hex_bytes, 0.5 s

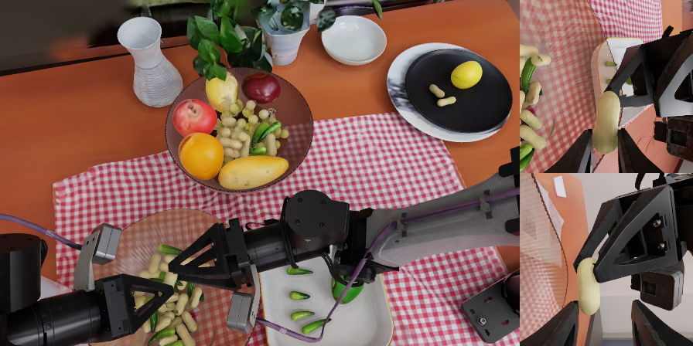R -101 521 102, -97 6 -24, -8 -99 8, 35. L -131 526 72, 71 62 33, 65 -76 1, 16. Camera 698, 0 91 42, 100 0 0

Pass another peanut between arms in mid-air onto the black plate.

7D97DA8967F77F38019BC8057FC7FC8008087FCE04
